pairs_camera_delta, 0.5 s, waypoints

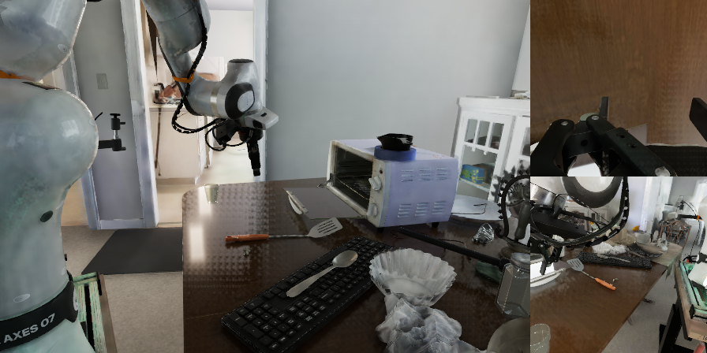R -31 -28 1040, 10 81 58, -13 -57 81, 76. Camera 394, 1 -96 -28

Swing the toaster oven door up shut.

position x=+58 y=+3 z=+5 rotation rx=-8.7 ry=-3.1 rz=-35.8 grip=+1
